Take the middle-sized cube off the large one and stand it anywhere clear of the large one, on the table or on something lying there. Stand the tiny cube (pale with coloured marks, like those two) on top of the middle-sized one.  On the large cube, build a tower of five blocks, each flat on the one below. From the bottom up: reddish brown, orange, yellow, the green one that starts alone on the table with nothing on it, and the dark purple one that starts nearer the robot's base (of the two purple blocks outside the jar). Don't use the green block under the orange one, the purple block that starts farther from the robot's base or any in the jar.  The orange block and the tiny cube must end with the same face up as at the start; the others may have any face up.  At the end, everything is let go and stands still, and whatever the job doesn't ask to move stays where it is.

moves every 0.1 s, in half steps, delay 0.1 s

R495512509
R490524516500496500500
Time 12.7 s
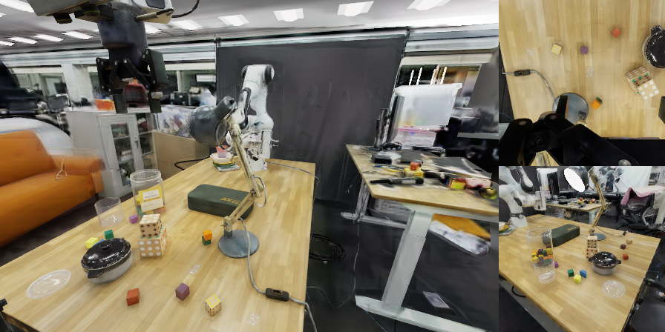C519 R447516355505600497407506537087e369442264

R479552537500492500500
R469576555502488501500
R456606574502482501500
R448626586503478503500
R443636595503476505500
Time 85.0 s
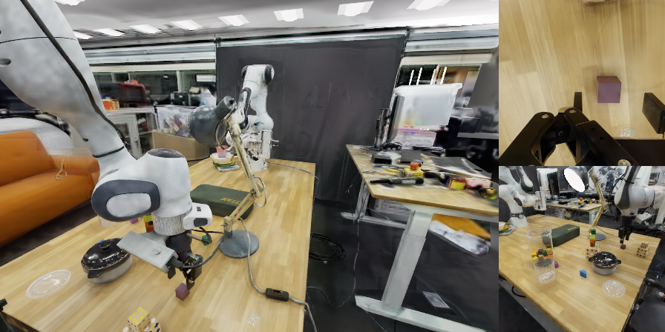C519 R459621354500600500412500548062e404464316

hold
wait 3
R500516500
R499532502
R501546503
R504556501
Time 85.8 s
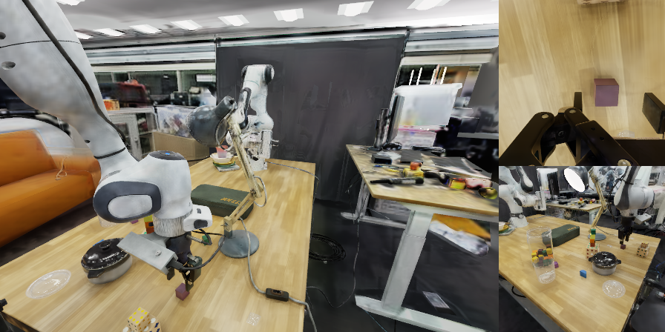C519 R458624354498600499412499548062e405466317

R508550503
R509542503
R511528504504496495500
R511518506504496495500
R509508503503496497500
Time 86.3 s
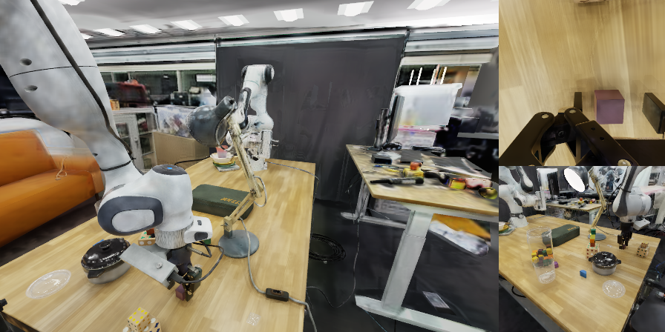C519 R458631354498600499413499548062e408470320

R508504503
R508502501503496497500
R508500501503496497500
R506502500503496497460
R506502500501496496460
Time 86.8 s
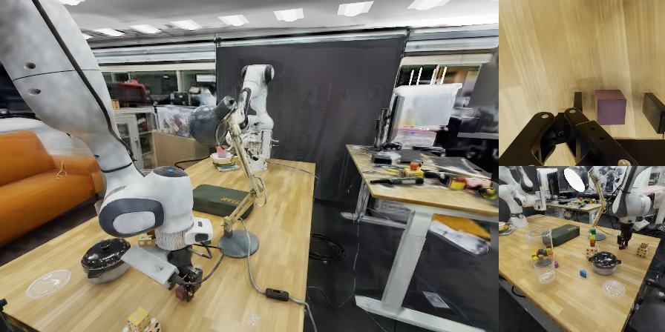C519 R458632354498600499413499548059e409471320

R506502500501496496460
R504502499501498496460
R502502501501498498461
R498500499500498500470
R498500499500500500474
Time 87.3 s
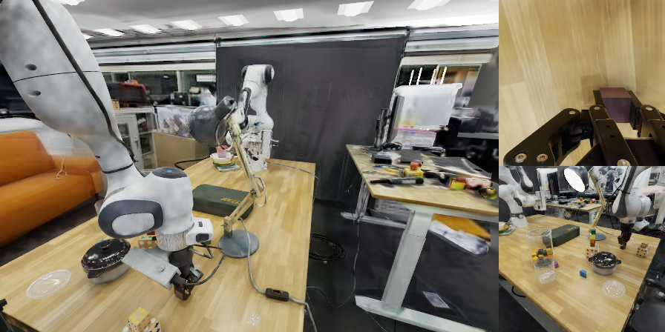C519 R459632354500600500412500547025e409471320

R498500499500500500474
R498484499500500500474
R498468499
R496436501
R495402503
R473364516497494501490
R453338528497490501490
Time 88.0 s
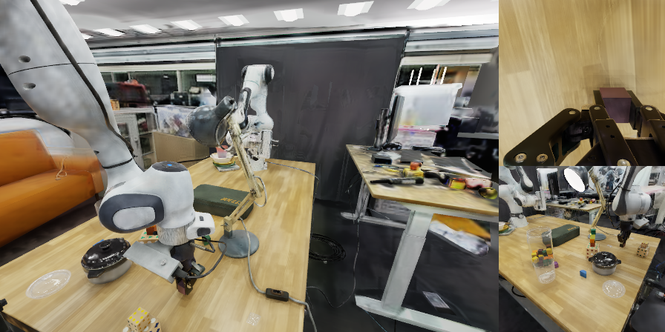C519 R461625356501600501411500545025e405467317

R424330550497484503490
R405334563497478503490
R392350569497472503490
R392364571495468503490
R393380574496464501490
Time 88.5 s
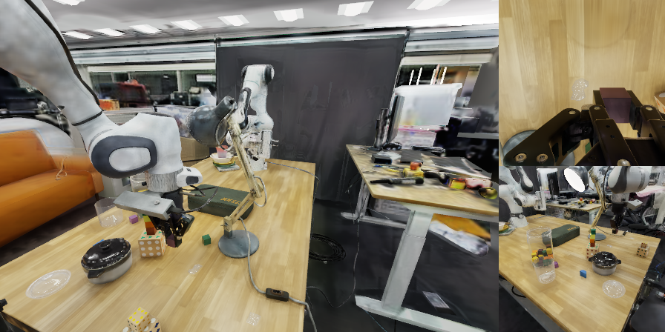C519 R447598373500600502404499529025e391454308

R396390579494460500490
R401404583494458500490
R408416585494458498490
R425436574494460498490
R437454561494460498490
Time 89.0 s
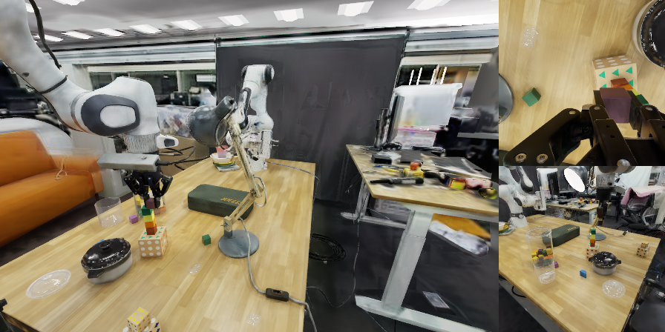C519 R427582392499600503400499501025e383450304

R462490538492462497490
R480520521492466497490
R499540504492474497490
R509548499493480496490
R515536499495488496490
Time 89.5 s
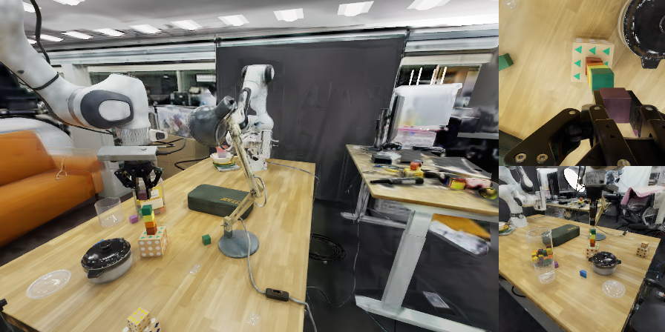C519 R419584397498600501402498482025e382451306

R515524501497494497490
R514510503
R512502502
R512498502
R511496499
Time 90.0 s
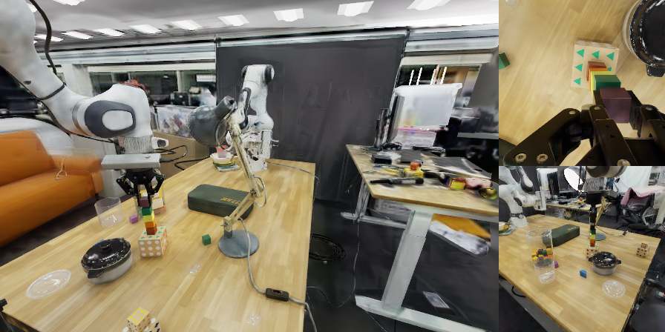C519 R420588397498600501402499479025e383452309

R511496499
R511496499
R511496499
R507498498
R505500497
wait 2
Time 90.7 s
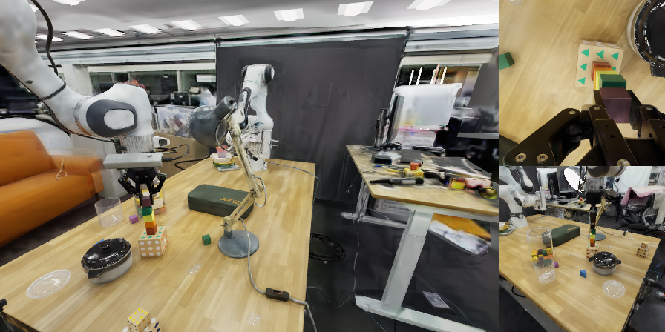C519 R422588397499600501402500478025e383453309

hold
hold
hold
hold
R499502496
R498506493
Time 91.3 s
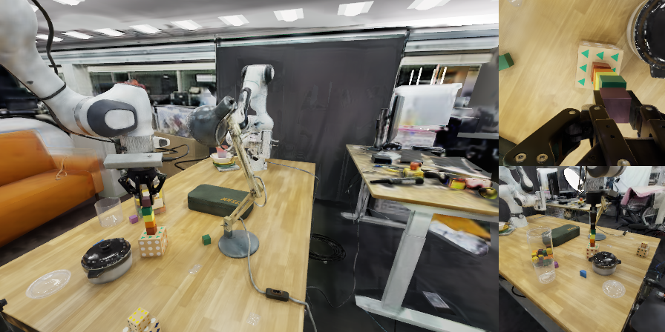C519 R421588397499600500402499479025e383453310

R498508493
R497508495
R497506495500500500537
R499504496501500498537
R499504497501500498537
R499502497501500498529
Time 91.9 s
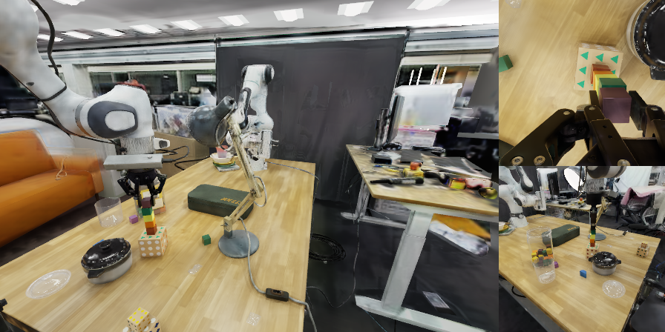C519 R421589397499600499402499478042e383453310

R499486497502502501519
R499468497502502501510
R499444497
R499420497
R491396478500500500525
